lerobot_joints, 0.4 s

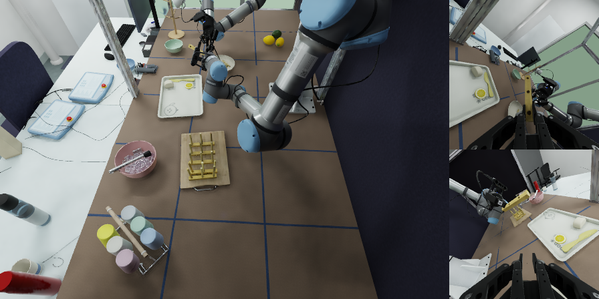R joints 54 -60 64 19 145 51, 514 -223 208, -7 85 -52, 83 -24 -50, 26. L joints -37 -128 -80 -179 -103 -83, 518 -14 290, 32 -90 -30, -36 -41 84, 18. Camera 357 1109 1015, 3 -57 -82, -100 -4 -1
{"right_j1.pos": 54.4, "right_j2.pos": -59.7, "right_j3.pos": 64.3, "right_j4.pos": 18.6, "right_j5.pos": 145.5, "right_j6.pos": 51.1, "right_grip.pos": 29, "left_j1.pos": -36.8, "left_j2.pos": -127.6, "left_j3.pos": -80.4, "left_j4.pos": -179.0, "left_j5.pos": -103.2, "left_j6.pos": -83.1, "left_grip.pos": 20}

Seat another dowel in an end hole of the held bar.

{"right_j1.pos": 56.6, "right_j2.pos": -64.3, "right_j3.pos": 74.3, "right_j4.pos": -17.2, "right_j5.pos": 156.3, "right_j6.pos": 6.8, "right_grip.pos": 29, "left_j1.pos": -35.6, "left_j2.pos": -126.1, "left_j3.pos": -90.4, "left_j4.pos": -156.2, "left_j5.pos": -103.4, "left_j6.pos": -57.1, "left_grip.pos": 0}
